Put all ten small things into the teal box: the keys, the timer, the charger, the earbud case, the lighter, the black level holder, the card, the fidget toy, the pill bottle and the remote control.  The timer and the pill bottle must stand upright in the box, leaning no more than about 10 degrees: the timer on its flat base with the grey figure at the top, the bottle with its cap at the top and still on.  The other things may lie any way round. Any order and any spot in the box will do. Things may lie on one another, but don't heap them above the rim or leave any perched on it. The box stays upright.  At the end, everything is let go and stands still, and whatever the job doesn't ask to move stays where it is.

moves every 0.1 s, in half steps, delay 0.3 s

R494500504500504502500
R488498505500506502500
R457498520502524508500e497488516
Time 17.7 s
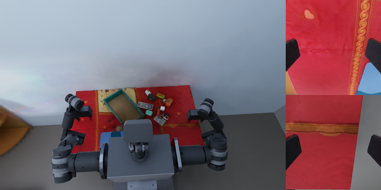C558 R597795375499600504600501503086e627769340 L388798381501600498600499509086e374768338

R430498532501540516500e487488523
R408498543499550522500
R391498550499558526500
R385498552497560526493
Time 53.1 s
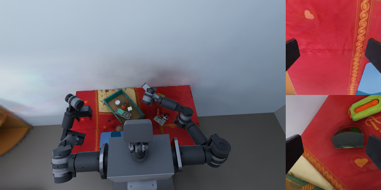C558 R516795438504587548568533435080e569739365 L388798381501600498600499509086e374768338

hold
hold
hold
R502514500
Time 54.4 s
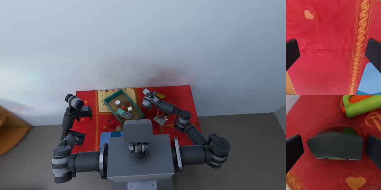C558 R519811438509588547574526438080e567745362 L388798381501600498600499509086e374768338

R500502500500500500460
hold
hold
R500480500
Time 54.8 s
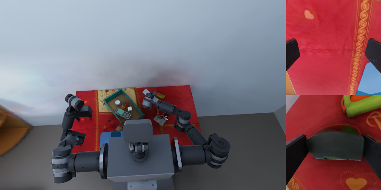C558 R519812438509587548575526439067e567745362 L388798381501600498600499509086e374768338

R500460500
R489430487496488498490
R477410473494476494490
R455438448491454489490
R438476427487436485490
R428496414487426485490e488514491
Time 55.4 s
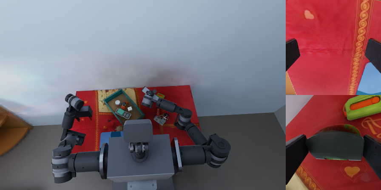C558 R518802436507588546579523443067e568742364 L388798381501600498600499509086e374768338

R423498410489420485490e483518487
R423500406491420487490
R423500406495420490490
R425500410498422492490
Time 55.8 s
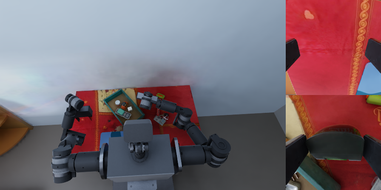C558 R505796420496592539599510487067e568741364 L388798381501600498600499509086e374768338

R427500412500422492490
R444502431500440494490e479514485
R459502450502456498490e481520483
R477518473500476500490
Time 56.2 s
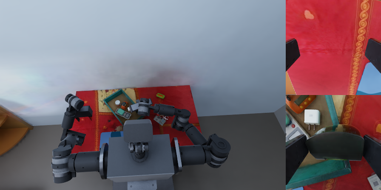C558 R490796403484594531592503539067e565742363 L388798381501600498600499509086e374768338

R492534492500494500490
R498556498
R500570498
R500552500500500500514
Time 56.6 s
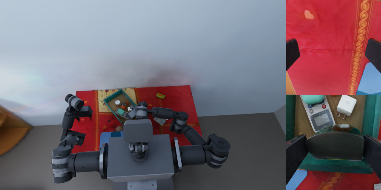C558 R481798392476594524573501568067e562745360 L388798381501600498600499509086e374768338

R500530500500500500506
R500512500
R502504500500500500495
hold
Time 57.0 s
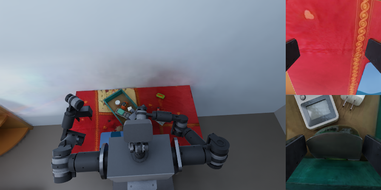C558 R480809391476594525573501568074e563750357 L388798381501600498600499509086e374768338

hold
hold
hold
R500478500
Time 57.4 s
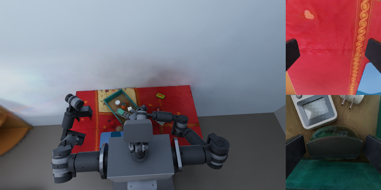C558 R481810391476594525573500568074e563751357 L388798381501600498600499509086e374768338

R500458500
R504442502500502500500
R508434502500504500500
R540460510506520498492
R569488518512536499492
R605502526518550501488e550552493
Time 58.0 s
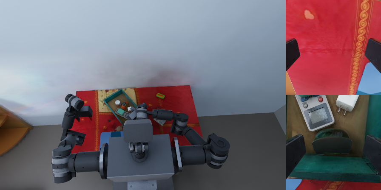C558 R482801392477594525574500567074e564748359 L388798381501600498600499509086e374768338

R625502531522558501490e559562487
R633502531526560505487
R631500531528558509489
R617510528526550509488
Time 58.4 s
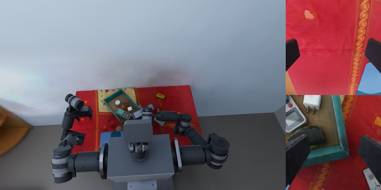C558 R498797396486591540590495542061e571753359 L388798381501600498600499509086e374768338

R603520523526544509491
R565528513516526507495
R534532506508512504500
R514518503
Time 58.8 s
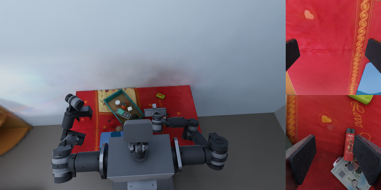C558 R521798402499582558600497506046e583762356 L388798381501600498600499509086e374768338

R504506500
hold
hold
R500514500
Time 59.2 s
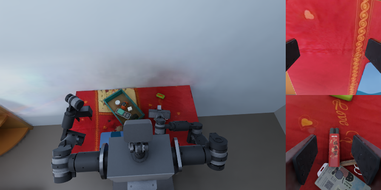C558 R531803403505577564600500492043e590768352 L388798381501600498600499509086e374768338

R500528500
R502540500
R502544502
R502538500
R500530500
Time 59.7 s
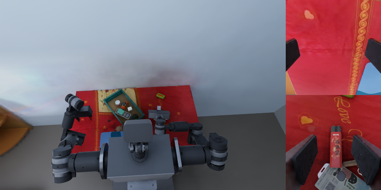C558 R530807404504577564600501493042e591769351 L388798381501600498600499509086e374768338

R500518500500500500460
R500508500500500500460
R500504500500500500481
R500502500500500500481
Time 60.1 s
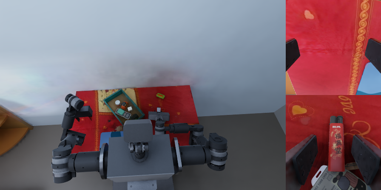C558 R530814404504577564600501493031e592771349 L388798381501600498600499509086e374768338

R500500500500500500481
hold
R500480500
R500460498
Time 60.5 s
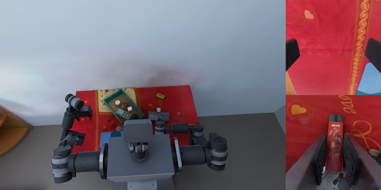C558 R530814404504576564600501493020e592771349 L388798381501600498600499509086e374768338

R480426495496492498490
R460402492490482495490
R421422484486466493490
R391452474482452491490
R374478467482442493490
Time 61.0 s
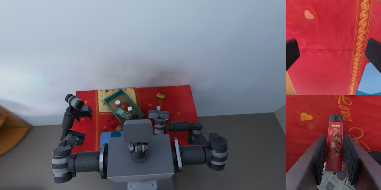C558 R528804403503578562600499497020e589767352 L388798381501600498600499509086e374768338

R369492469484440495490
R370498467486438497490
R370496467490438501490
R370498467494438504490e448480493
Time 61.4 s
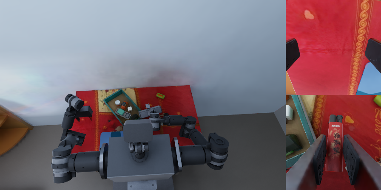C558 R505795398487585550594494534020e577757358 L388798381501600498600499509086e374768338

R370498467496438506490e444480489
R389498470498448508490
R407496475500456508490
R445520485500474504490
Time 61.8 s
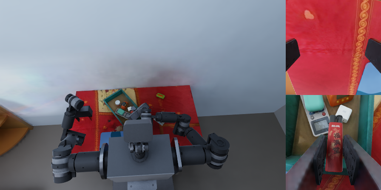C558 R481795392469588536572497569020e568751359 L388798381501600498600499509086e374768338

R474538493500490502490
R492560498
R498572500e512516497
R502554500e514504505
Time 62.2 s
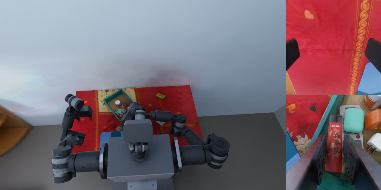C558 R462797386455587522546501589020e560749357 L388798381501600498600499509086e374768338

R502528500
R500510500502500500514
R500502500500500500513
R500500502500500500506
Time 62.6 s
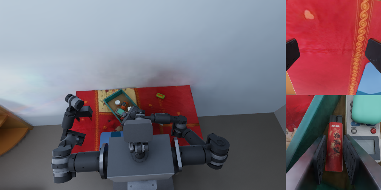C558 R461809386455587522545501589020e561751356 L388798381501600498600499509086e374768338

hold
hold
hold
hold
